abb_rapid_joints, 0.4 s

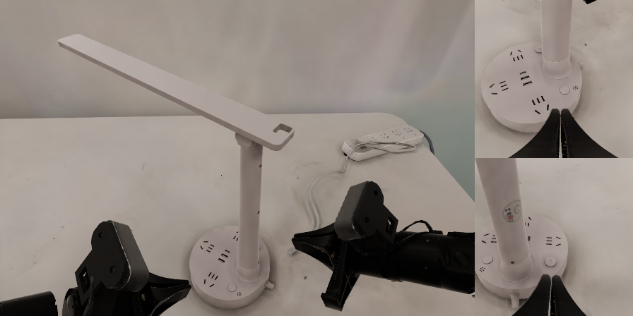R joints -5 82 -14 -72 -52 28, 235 -123 111, 46 74 -48, 85 -53 0, 0. L joints -55 72 -7 0 -24 -1, 167 53 103, 46 -70 -55, -83 -56 1, 0. Camera 0 -27 474, 77 1 -64, 0 -100 -1
T_ROB_R: MoveAbsJ [-5.4,82.3,-13.9,-71.7,-52.3,27.7], vmax, fine, tool0;
T_ROB_R: g_MoveTo 0.0;
T_ROB_L: MoveAbsJ [-54.9,71.9,-7.5,0.2,-23.8,-1.2], vmax, fine, tool0;
T_ROB_L: g_MoveTo 0.0;

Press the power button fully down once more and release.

T_ROB_R: MoveAbsJ [-5.9,83.5,-14.1,-72.3,-52.1,27.3], vmax, fine, tool0;
T_ROB_L: MoveAbsJ [-55.3,73.4,-7.1,1.3,-24.5,-0.6], vmax, fine, tool0;
